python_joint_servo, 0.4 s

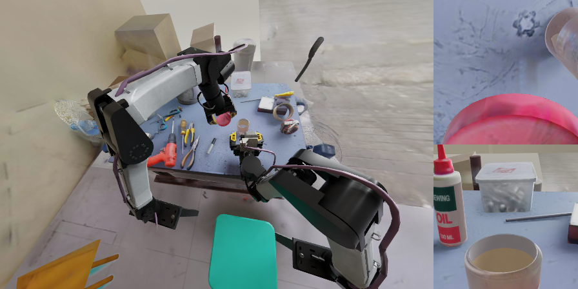R joints 54 130 46 85 43 -1, 367 4 100, 98 19 2, 19 -98 0, 77. L joints -25 122 116 -75 7 -52, 396 102 156, 9 -18 -98, 44 -88 20, 61. Camera 60 -2 568, 45 21 -87, 23 -97 -12
right.servo_j([0.947, 2.269, 0.802, 1.488, 0.752, -0.012])
right.gripper.move(0.077)
left.servo_j([-0.434, 2.128, 2.023, -1.309, 0.121, -0.913])
left.gripper.move(0.061)

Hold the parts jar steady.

right.servo_j([0.961, 2.303, 0.807, 1.492, 0.783, -0.005])
right.gripper.move(0.078)
left.servo_j([-0.458, 2.251, 2.189, -1.502, 0.000, -0.984])
left.gripper.move(0.058)
